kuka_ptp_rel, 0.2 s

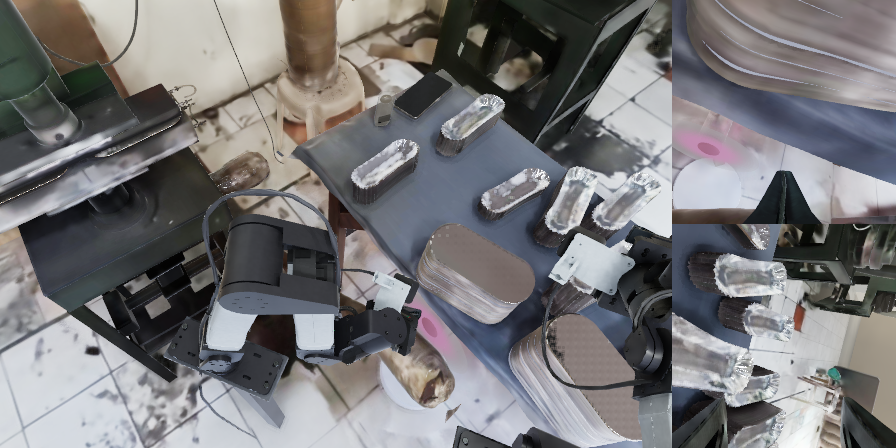R joints -3 47 51 -35 -1 -91, 288 -272 266, 86 -3 -52, 52 -2 86, 59. L joints -68 110 19 57 -27 -47, 203 -36 -1, 70 -51 -50, -31 -85 43, 0. Camera -120 1 790, 49 19 -85, 36 -93 0

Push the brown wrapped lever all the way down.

R: GRIP(60.1)
L: PTP_REL {A1 -2.03, A2 6.23, A3 1.95, A4 3.37, A5 -1.72, A6 -0.02}
